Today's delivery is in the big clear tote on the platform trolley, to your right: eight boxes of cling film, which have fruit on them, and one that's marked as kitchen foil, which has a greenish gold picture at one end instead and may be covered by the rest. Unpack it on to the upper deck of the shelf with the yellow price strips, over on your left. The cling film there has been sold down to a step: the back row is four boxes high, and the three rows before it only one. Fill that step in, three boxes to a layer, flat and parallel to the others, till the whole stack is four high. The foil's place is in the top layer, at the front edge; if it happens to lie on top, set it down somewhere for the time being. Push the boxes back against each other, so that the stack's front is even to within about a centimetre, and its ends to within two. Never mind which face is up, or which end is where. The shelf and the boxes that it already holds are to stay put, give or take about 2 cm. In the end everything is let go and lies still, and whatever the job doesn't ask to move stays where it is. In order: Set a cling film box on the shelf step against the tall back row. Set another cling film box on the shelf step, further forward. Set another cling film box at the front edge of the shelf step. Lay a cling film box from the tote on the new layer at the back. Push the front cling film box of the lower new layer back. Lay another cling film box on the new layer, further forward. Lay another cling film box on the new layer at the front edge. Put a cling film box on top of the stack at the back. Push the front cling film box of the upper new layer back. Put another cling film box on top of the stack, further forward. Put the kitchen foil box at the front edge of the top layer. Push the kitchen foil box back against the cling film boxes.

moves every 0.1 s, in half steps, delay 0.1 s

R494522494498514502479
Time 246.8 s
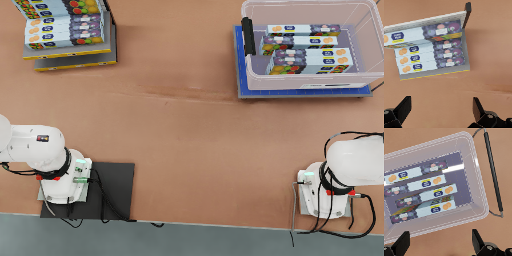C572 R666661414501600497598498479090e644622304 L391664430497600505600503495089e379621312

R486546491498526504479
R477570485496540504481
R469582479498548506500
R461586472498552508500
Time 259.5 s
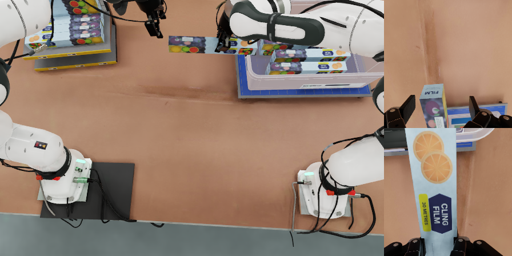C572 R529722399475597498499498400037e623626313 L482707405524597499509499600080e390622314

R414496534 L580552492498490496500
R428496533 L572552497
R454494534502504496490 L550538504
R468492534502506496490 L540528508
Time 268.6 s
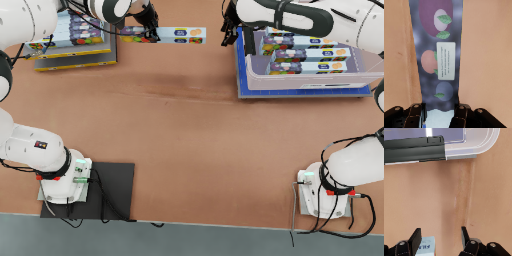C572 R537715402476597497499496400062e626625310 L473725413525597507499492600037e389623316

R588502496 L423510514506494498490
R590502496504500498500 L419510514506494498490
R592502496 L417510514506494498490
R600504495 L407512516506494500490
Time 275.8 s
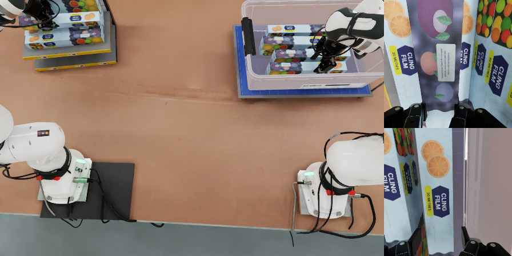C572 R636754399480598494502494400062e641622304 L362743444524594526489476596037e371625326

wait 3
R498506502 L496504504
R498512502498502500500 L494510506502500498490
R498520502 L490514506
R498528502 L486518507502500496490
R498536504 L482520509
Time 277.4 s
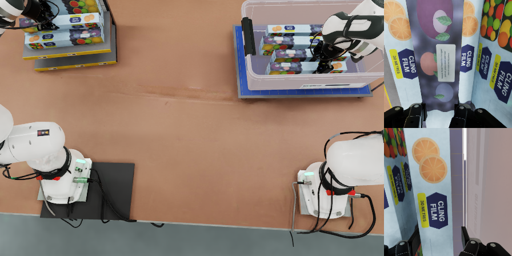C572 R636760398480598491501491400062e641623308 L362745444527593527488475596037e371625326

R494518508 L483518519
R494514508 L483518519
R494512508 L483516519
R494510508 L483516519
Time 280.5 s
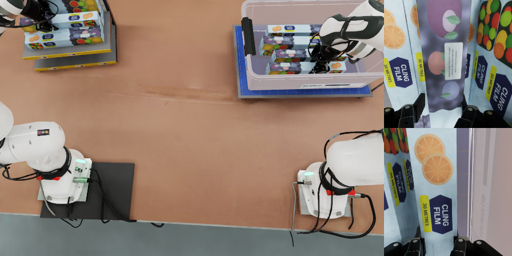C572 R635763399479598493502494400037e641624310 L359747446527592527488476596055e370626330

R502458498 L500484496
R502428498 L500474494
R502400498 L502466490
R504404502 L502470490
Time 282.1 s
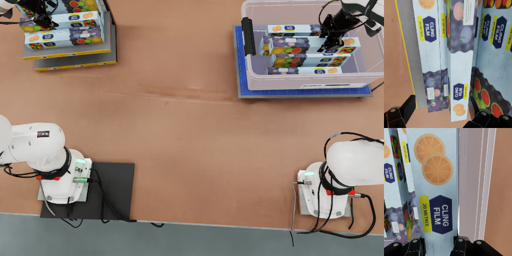C572 R625722399476597493503493400037e638620289 L374727436527593524489478597080e375621310

R442462505502506494490 L571486481496504500500
R440464509504506496490 L573482480496504502500
R430466511506508496490 L583480480494504502500
R441466515506508498490 L571480485
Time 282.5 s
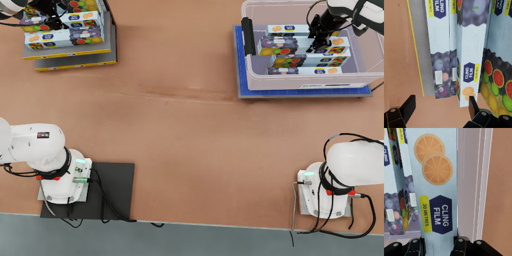C572 R615722398478597491504492400037e637620288 L385725432527594521491481598080e377620307

R433468515506508498490 L575480484
R429470517506508500490 L577480482496504500500
R419472520506508500490 L585480478496504500500
R435472521506506500490 L569482483
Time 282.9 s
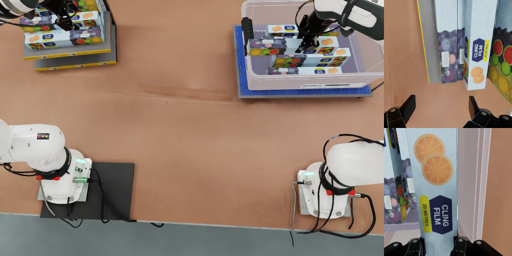C572 R606722398478597492503493400037e636620288 L395723429527594519492483598080e378620304

R431474523506506500490 L573482482496504500500
R425476528506506500490 L575480480
R415478530504508502490 L585480478496504502500
R427478529504508502490 L571480485
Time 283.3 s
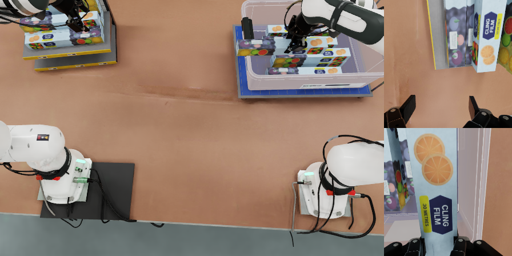C572 R594721397479597494503494400037e635620288 L408721425527595516493485599080e380620302

R423480530504508502490 L575480484496504502500
R421478530504506502490 L579478484496504500500
R411478530504506502490 L589476482494506500500
R425476530504506502490 L576478488496504500500
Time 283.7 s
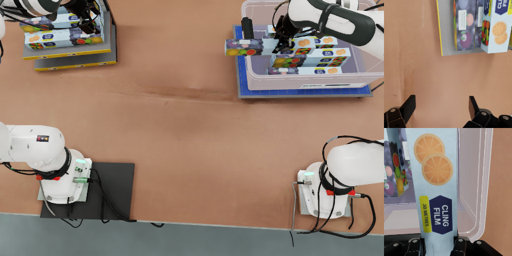C572 R583722397478597495502495400037e633620291 L419720421526595514494487599080e381620300

R423478530504506502490 L578476490496504500500
R421478530504508502490 L582474490496504500500
R411478530504508500490 L592474488496506500500
R425478530504506500490 L578476492496506500500
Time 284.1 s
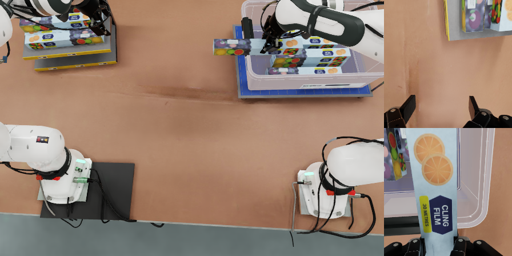C572 R572722397477597495501495400037e632621295 L430718418526596511496489599080e382620299

R423478532506506500490 L582476492496506498500
R424480534506506498490 L586478492494504498500
R418480536506506498490 L596478491494504498500
R432478533506504498490 L582482498494504498500
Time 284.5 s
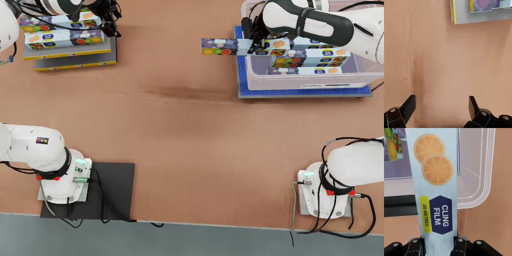C572 R560723397476597495500495400037e630621299 L441715414526596510497491600080e383620299

R428480535506504498490 L588484498494506498500
R424480536508506498490 L592486500492506498500
R416480536508506498490 L604486499492506498500
R428478533508506498490 L590488504492506498500
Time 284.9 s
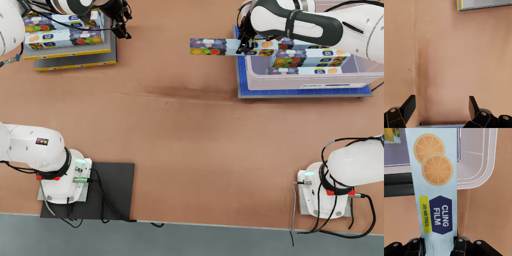C572 R549723398475597496500496400037e628623304 L451713410525596508498492600080e384620299

R424478534506504498490 L594488502492506498500
R422478538506504498490 L598488501492506498500
R412478538506506498490 L608484497492506496500
R426478538506506500490 L594486500492506496500
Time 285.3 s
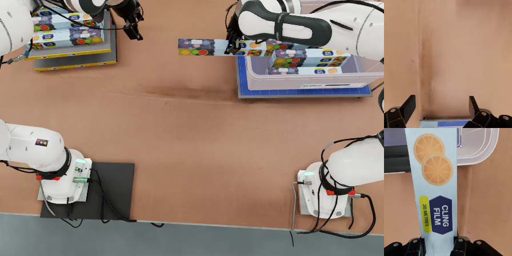C572 R540724398476597496500496400037e626624308 L461711407524597506500494600080e386620302

R424480536506506500490 L596490499490506496500
R424480538506504500490 L600496501490506496500
R418480538508504498490 L610498499490506496500
R432478537506504500490 L596500503490506496500
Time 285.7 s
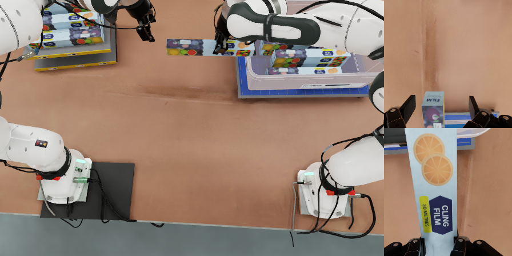C572 R528725398476597496499496400037e622627315 L473710404524597503501496600080e388621306

R436478535506506500490 L596514505492504496500
R440476537506506500490 L597528509494504496500
R444474537506506498490 L599538511494502494500
R454474534506506498490 L587532514496502494500
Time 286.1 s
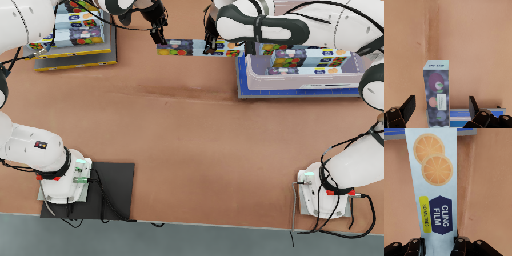C572 R519726399475597497499496400037e619630319 L484712402523597501502498600080e390622313

R463474532506506498490 L581530516496502492500
R473474531506506498490 L571526521496502492500
R479472531506506496490 L565524521498502492500
R483470531506504496490 L561520519498502494500
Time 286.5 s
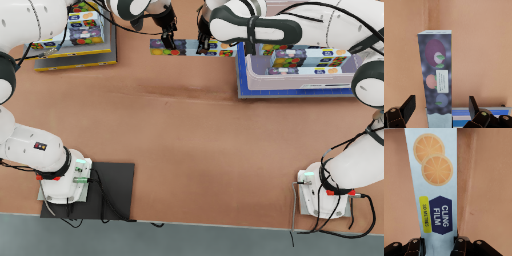C572 R513726399475597497499496400037e617633322 L491717401523597500502499600080e392624318

R485470531506504496490 L557516517498502494500
R489472531506506496490 L553512516498502492500
R495472530506506496490 L551510516498502492500
R499472528504506496490 L547510518498500492500
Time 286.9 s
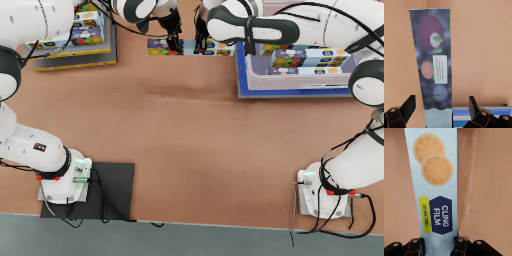C572 R511726399475597497500497400037e616634323 L495721401523597500503499600080e394625322

R501472528506506496490 L547510518498500494500
R501472528506506496490 L547510516498500494500
R501472528506506496490 L543506516498502492500
R499474524504504498490 L539502516496502492500
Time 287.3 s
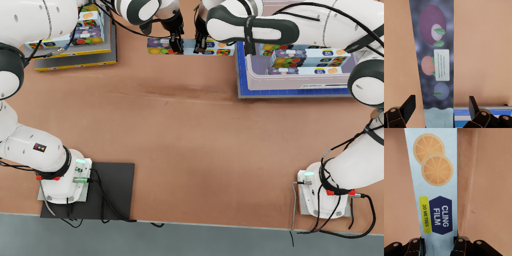C572 R511725400476597498499497400037e615634324 L498722401523597501503499600080e395626324

R497482516 L533500518496502492500
R498492510 L531498517498500492500
R498502504 L531496517498502494500
R500504500 L529496517498502494500
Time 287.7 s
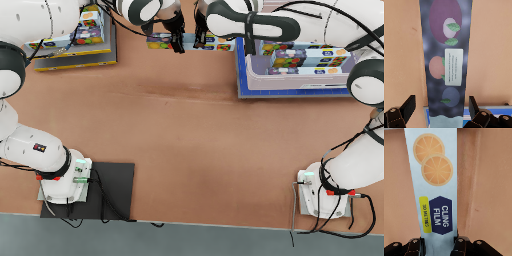C572 R511722403476597500497499400037e615634324 L498723401523597500503499600080e395626325

R500504498 L527498515498502494500
L519502511
L508502508
L502502504
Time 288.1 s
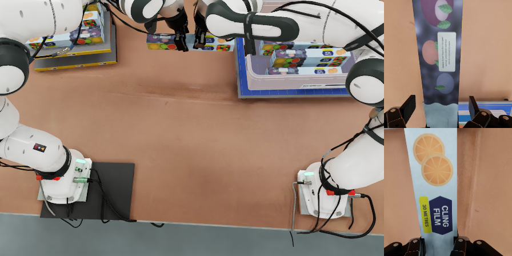C572 R510723403476597499497498400037e615635325 L502723403526597499503500600080e396628327

hold
L496496498
L494496496
L494496496
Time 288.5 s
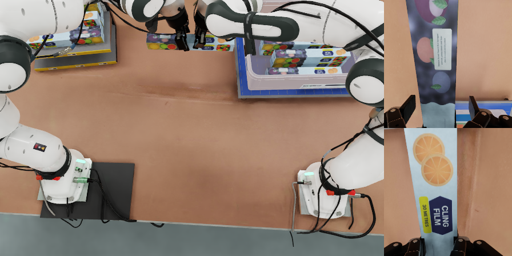C572 R510723403476597499497499400037e615635325 L503723404526597499503501600080e397628329

L494496496
L494496498
L494498498
L494498498
L494498496
L494498496
L494500496
L494502496
L496504498
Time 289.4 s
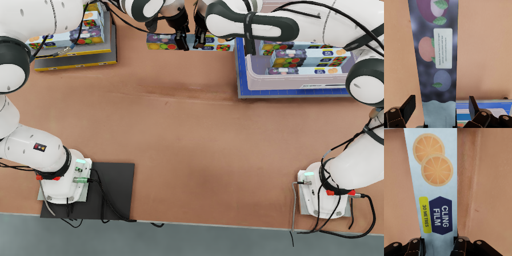C572 R510723403476597499497499400037e615635325 L503722404526597499504500600080e396628328

L498502498
hold
hold
hold
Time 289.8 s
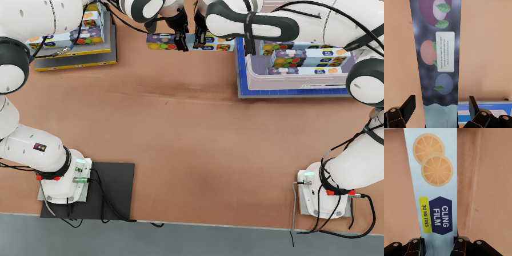C572 R510722403476597499497499400037e615635324 L502723403525597499504500600080e396628328

hold
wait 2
L500500500498498500460
L500500500498498500460
L500500500498498500460
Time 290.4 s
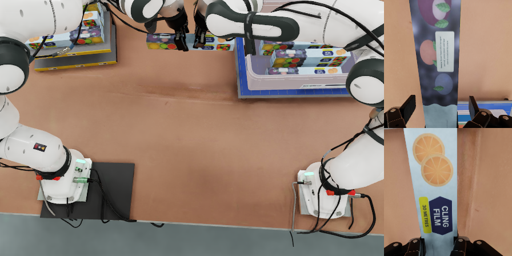C572 R510722403476597500497499400037e615635324 L502723403526597499504500600072e396628328

L500500500498498500460
L500500500498498500460
L502500500498500500460
L502500500498500500463
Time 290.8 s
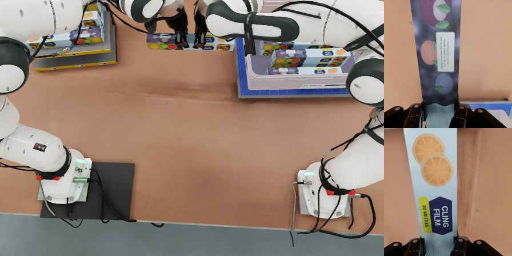C572 R510723403476597500497499400037e615635324 L502723403526597499504500600037e396628328

L502500500498500500463
L502500500498500500463
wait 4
R502500498500500500540
R502502498500500500540
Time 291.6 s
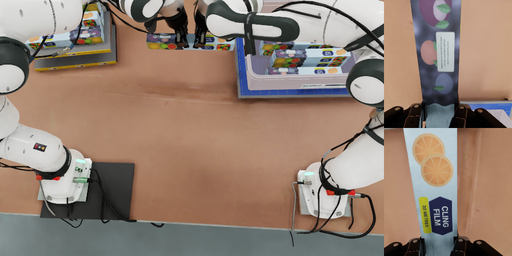C572 R510722403476597500497499400037e615634324 L502722403525597499504500600037e396628328

R502502498500500500540
R500502498500500500532 L506500502
R498504502498500500519 L510498500
R496504504498500500507 L512496497
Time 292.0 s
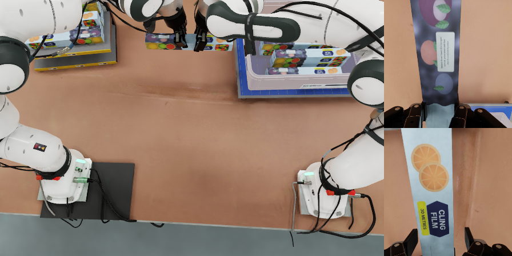C572 R511722402476597500497499400075e615634323 L501723404524597498503501600037e396628328

R496504504 L510496500
R496504504 L508498500
R496504504 L506500502
R496504502
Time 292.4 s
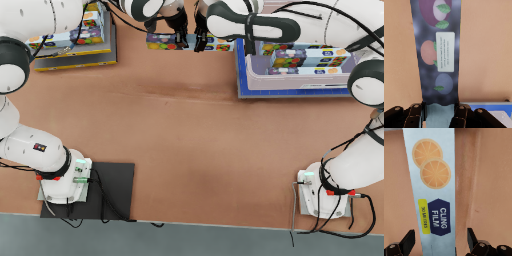C572 R511722403477597500497499400078e615634323 L502723403525597498504501600037e396628328

R496504502
R494504502
R494502502
R514484501 L478502505502498500490
R534464500 L457504512504498500490
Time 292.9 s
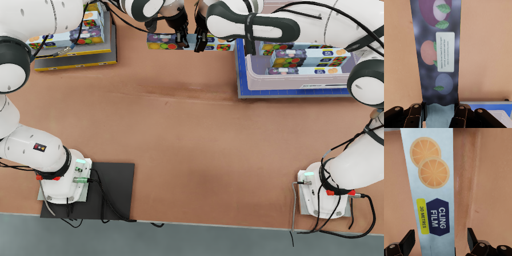C572 R511723403477597500497499400078e616634324 L502723404526597498503501600037e396628328

R562450501500500502482 L429506519506496502490
R584440496500500500482 L403508523508496502490
R598438491502500500484 L387506519510496504490
R607458485 L379502516512496505490
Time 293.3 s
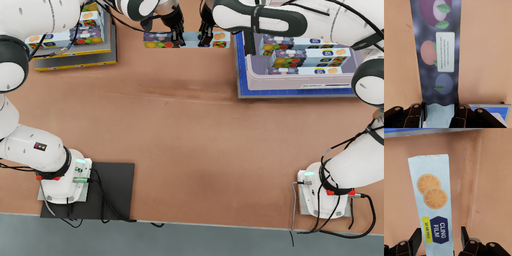C572 R516719405475597499497498400061e617633323 L498724407527596499502500600037e395628328

R613478483502498496500 L376500512512496505490
R617496482 L378500510512496505490
R591502482 L404500501510498506490
R589504484 L404500503510498506490
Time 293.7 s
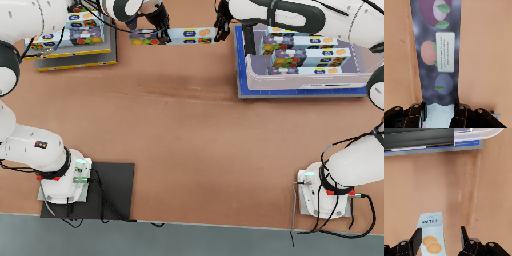C572 R531714407476597499498498400060e623628316 L483726412526596504499496600037e391625323

R591504486 L404502503510498504490
R602504489504498498500 L394504507510498504490
R584500490 L408502504508498504490
R588500490 L404502505508498506490
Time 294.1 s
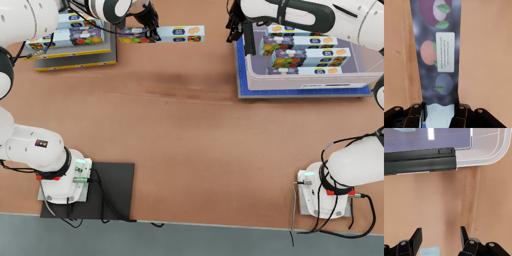C572 R541716407477597497499497400060e626626313 L474726414526596507498494600037e389623319

R590500490 L404500505508498506490
R600502491 L396502507510496504490
R582500492 L412500500508498504490
R584500492 L408502500508498504490
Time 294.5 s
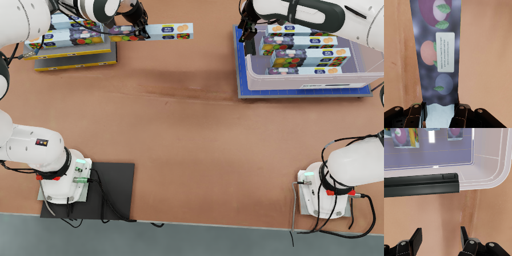C572 R554717408477597497500497400060e629624308 L462728418525596510496491599037e387622315

R588500492504500500500 L404502501508498506490
R598502493 L396502505510498506490
R580500492 L414500500508498504490
R582500490 L412500498508498504490
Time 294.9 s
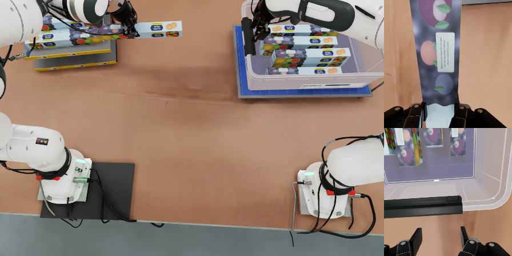C572 R566719410478597497500497400060e631623306 L451729422524596513494488599037e386622313

R584500488504500500500 L408500498508498504490
R596500489 L398502503510498504490
R578498488 L416500498508498504490
R582498488504500500500 L412500498508498504490
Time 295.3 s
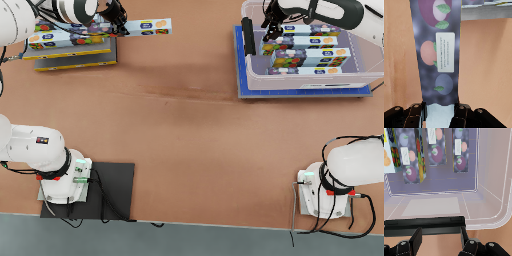C572 R577720412478597498501498400060e633622304 L440730425524596516493485599037e384621311

R583500486 L410500498508498504490
R594500488502498498500 L402502501508498504490
R575498484 L418500496508498504490
R579498486 L416502494508498504490
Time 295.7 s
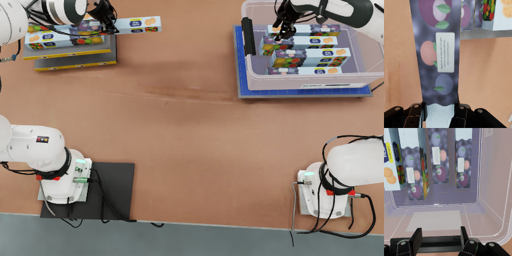C572 R587721413478598498501498400060e634622302 L431731427523595519491483598037e383621310

R581498486 L414502494508498504490
R594500488 L404502495508498506490
R575498484 L420500492506498504490
R577498484 L417500490506498504490
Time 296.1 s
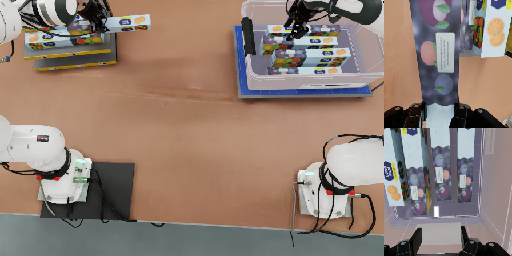C572 R601723415479598498502498400060e636622302 L418732431522595523489479597037e382621310

R579500484502498500500 L415502490506498504490
R589502486 L405504490508500504490
R571498483 L423502486506500504490
R573506484 L419504484
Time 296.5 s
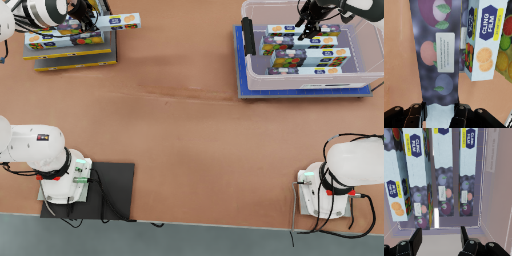C572 R611724416479598498502498400060e637621302 L409734433521595525488477597037e381621310

R575512484 L417504484
R583520486502498498500 L407506484
R567516487 L427504483
R564530491 L425508482
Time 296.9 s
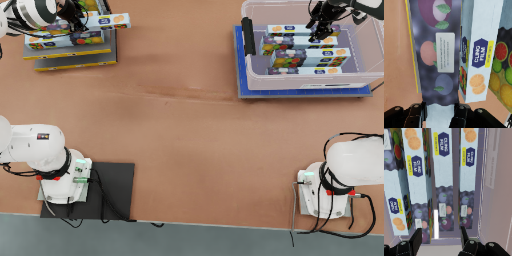C572 R623726416479598498503498400060e639621303 L396735434520594526488476596037e379621310

R564544495 L423512482
R570560501 L413516482
R556552501 L431514481
R548564504 L429518483
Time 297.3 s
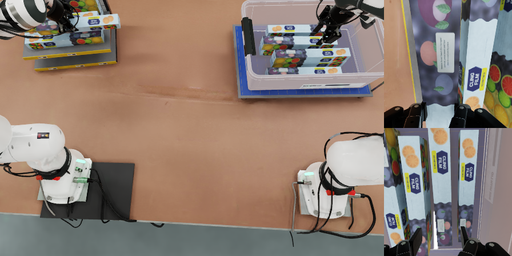C572 R632731415479598497503498400060e640622304 L385736434520594527487475596037e377621311

R538570504 L431520485
R534574502 L427522485
R526560501 L441518487
R522554499 L449518488
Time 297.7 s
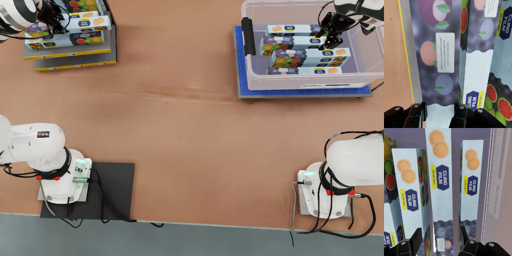C572 R638741415480598497504498400060e642623309 L375738433519594528487474596037e376621312

R520544499 L459516490
R518538499 L464514492
R516534499 L466512494
R514530499 L468510496
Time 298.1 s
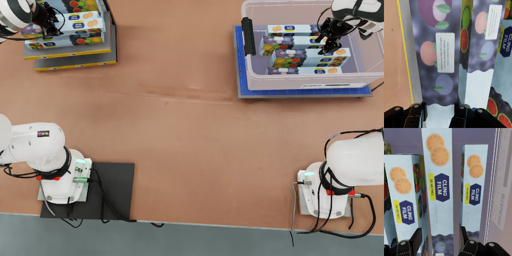C572 R640748415480598497504497400060e643624312 L369741433519594527487475596037e375621313

R512526499 L474510495
R510524500 L476512495
R510524500 L478512495
R510522498 L478512495
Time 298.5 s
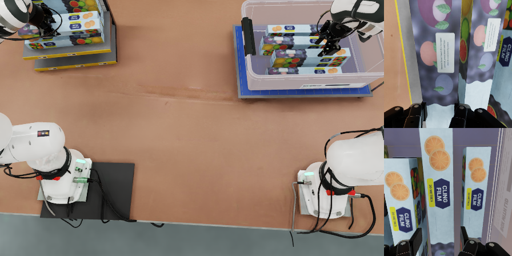C572 R642751416480598497504497400060e643625314 L365742433519594527487475596037e374621314

R510520498 L480510495
R508514498 L484508495
R508510498 L490506494
R506506498 L492504494
